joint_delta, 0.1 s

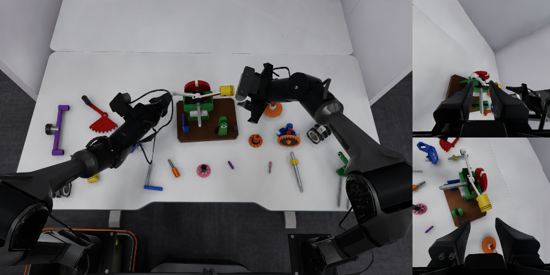R joints 17 102 -75 28 38 -81, 417 -115 177, 40 45 -80, 91 -27 31, 53. L joints -21 93 -36 9 -33 -65, 388 117 186, 83 -45 -34, 0 -60 80, 32. Camera -1 3 849, 39 -1 -92, 1 -100 2

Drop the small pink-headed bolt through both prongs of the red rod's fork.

R501497539462499643499 L443414506264632805503
